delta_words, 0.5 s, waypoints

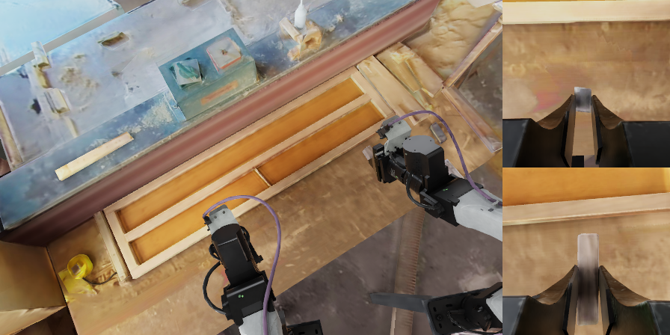R 258 828 307, -34 62 71, 90 0 43, 21. L -96 818 79, -27 81 52, 87 -2 49, 17. Camera 899, -7 94 33, 100 8 0

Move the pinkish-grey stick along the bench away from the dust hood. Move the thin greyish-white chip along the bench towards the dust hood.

R left 29 down 6 near 23 tipaway 1 cw 6 close 21 L right 57 down 12 away 34 tipnear 2 close 17
